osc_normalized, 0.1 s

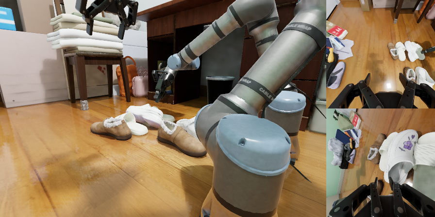R 557 -99 159, -10 70 -70, 37 -63 -68, 40. L 371 280 414, 47 0 -88, 0 -100 -1, 88. Camera -64 522 339, 66 -71 -26, -73 -68 0

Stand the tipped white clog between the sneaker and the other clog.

[0.027, -0.015, -0.007, 0.018, 0.039, -0.044, 0.08, 0.000, 0.000, 0.000, 0.000, 0.000, 0.000, -1.00]
